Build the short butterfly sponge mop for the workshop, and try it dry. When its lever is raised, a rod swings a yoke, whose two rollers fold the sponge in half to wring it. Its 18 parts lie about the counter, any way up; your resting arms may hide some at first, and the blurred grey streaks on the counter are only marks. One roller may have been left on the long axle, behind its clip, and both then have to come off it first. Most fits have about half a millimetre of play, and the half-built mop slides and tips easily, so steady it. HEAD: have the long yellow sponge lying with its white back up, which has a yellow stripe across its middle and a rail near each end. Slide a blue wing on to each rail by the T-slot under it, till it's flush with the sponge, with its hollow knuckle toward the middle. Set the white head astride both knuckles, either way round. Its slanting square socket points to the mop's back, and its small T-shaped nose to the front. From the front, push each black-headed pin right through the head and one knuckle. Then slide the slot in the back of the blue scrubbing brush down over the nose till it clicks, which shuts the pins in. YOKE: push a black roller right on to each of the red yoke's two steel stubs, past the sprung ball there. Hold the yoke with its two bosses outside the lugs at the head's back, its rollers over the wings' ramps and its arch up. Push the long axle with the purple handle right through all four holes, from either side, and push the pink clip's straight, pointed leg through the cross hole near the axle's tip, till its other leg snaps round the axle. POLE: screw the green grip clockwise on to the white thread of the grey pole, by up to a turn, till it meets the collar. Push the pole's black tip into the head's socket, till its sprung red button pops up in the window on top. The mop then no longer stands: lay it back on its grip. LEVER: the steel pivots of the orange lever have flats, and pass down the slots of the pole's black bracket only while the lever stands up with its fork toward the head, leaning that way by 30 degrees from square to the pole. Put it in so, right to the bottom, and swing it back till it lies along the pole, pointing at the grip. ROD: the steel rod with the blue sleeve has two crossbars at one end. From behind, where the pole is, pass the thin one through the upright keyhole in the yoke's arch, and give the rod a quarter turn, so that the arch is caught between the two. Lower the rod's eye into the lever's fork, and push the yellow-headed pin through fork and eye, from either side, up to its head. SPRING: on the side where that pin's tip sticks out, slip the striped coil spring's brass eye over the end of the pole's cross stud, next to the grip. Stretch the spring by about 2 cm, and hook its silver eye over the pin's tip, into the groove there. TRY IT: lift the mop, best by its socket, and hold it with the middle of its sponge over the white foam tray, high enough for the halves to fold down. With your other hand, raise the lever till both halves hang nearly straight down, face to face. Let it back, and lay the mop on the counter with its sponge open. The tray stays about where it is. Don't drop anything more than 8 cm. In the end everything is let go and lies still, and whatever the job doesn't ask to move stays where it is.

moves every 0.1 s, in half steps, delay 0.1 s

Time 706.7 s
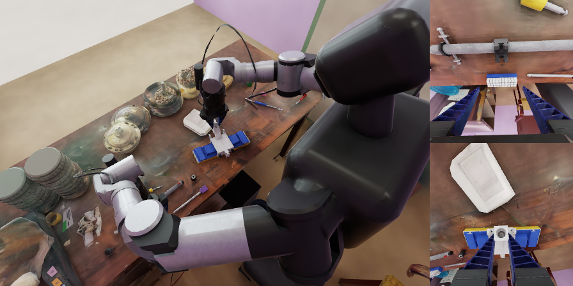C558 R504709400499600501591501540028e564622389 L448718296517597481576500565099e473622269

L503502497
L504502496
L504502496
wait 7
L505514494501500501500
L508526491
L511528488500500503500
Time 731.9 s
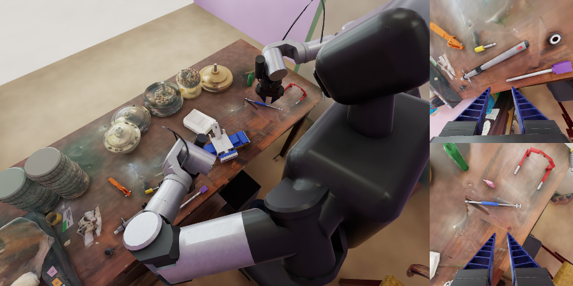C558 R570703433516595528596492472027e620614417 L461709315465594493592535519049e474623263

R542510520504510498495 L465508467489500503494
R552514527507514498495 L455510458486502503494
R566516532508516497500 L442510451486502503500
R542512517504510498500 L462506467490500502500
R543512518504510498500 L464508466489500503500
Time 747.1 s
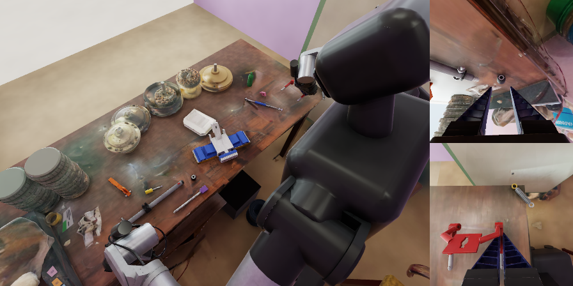C558 R627722466538585537568501427008e642617411 L410720272450587506489500401043e499642229

L489528500499506499500
L492524500499504499500
L494518500501504499500
L497514500
L497512500
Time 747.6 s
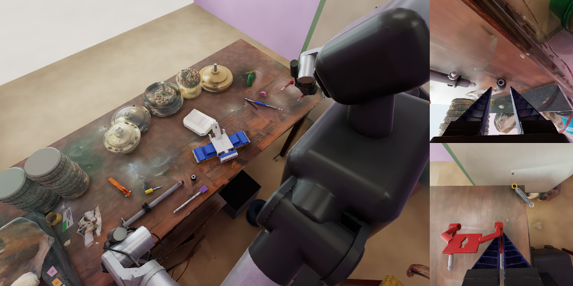C558 R627722466538585537568501427008e642617411 L408725272451587508484500401043e498643232

L496514504
L494516503
L496514502
L500508500500500500460
L501504501500500500460
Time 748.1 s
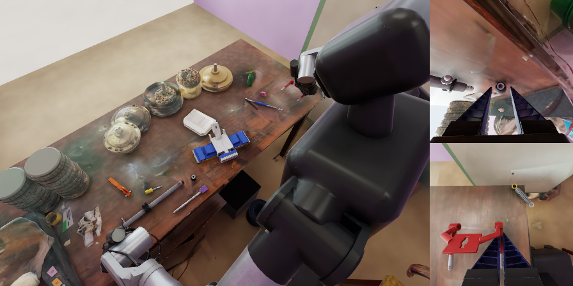C558 R627722466538585537568501427008e642617411 L406727272451587508484500401036e497644234

L501502501500500500471
L501502501500500500477
L501502501500502500477
L501502501500502500477
hold
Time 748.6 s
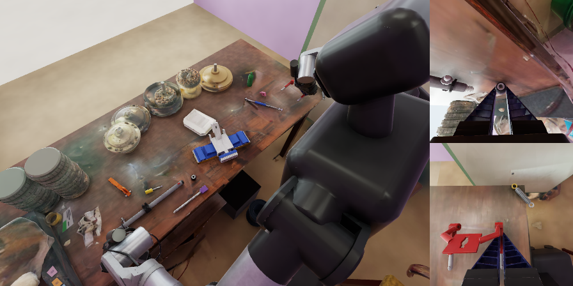C558 R627722466538585537568501427008e642617411 L406728272450586508484500401023e497644234

L501502499
L501502499
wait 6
R477496484499492501494 L504486501
R451490468499482504494 L507472504500502497490
R439486462499478507494 L505460510
R464492474500486506494 L497468509
R464490474500488506494 L516474524503508500490
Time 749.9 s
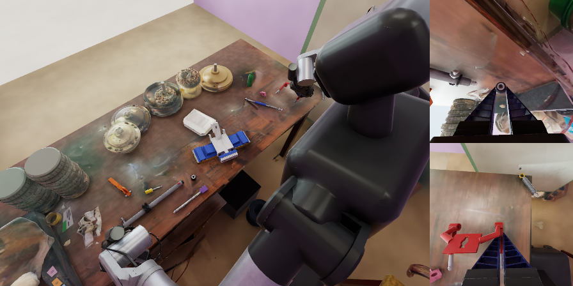C558 R618720460531586540576503435008e643615411 L408723273452587508482500402023e497642231

R454486468499484504494 L535472538503516500490
R444486461499482504494 L541468547501520499490
R462488476502488504494 L525476532501512499490
R462488476499488504494 L525478532503512500490e512504493
R452484469499486504494 L540476540503514497490e515506490
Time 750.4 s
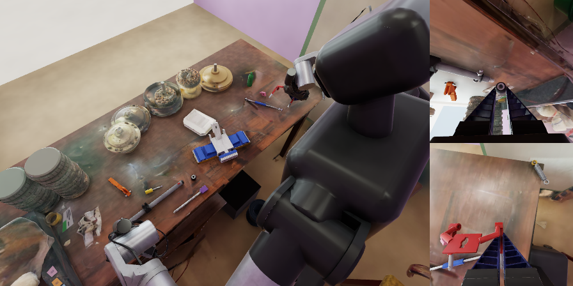C558 R607718452522588543583506445008e643614412 L416718280455588515471501404023e498639227

R439482462500484506494 L547474549504516498490
R460490476502490504494e500512497 L528480534503512500490
R461490474499490504494e499514499 L531484532501512499490
R454488465499488504494 L541480541501514499490
R439484460499484507494 L550478549503516497490
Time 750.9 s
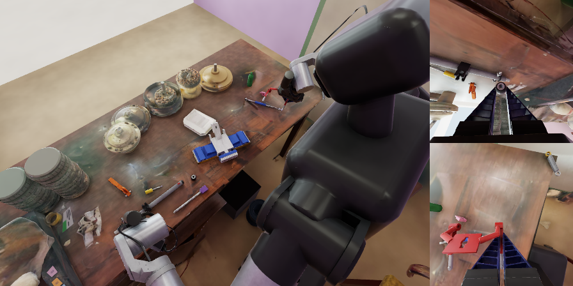C558 R595714445514588545589509454008e642615412 L426714290459589521460503409023e500639225

R458488474499490504494 L532486533501510499490
R461488477500490503494 L531486532503510500490e509514503
R451486468500486503494 L544484541501514499490e510516504
R439486460500484506494 L550480549501514499490
R461490474499490504494 L528484534503510500490
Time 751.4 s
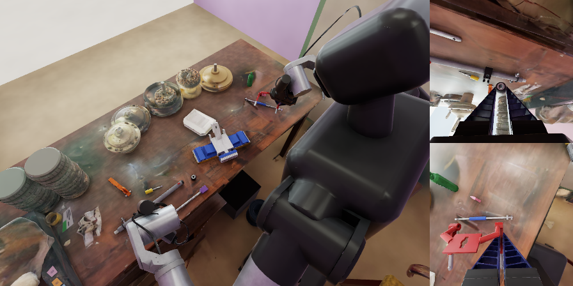C558 R582711436505589545593512465008e638617413 L437710299464590526449505414023e502641225

R461490474499490504494 L532488536504510498490
R451488468502488504494 L542486542501512499490
R438486458500486506494 L551484551501514499490
R461492474499490504494 L531486537503510500490e505516510
R461492477499490504494e484522496 L532488536503510500490e507520512
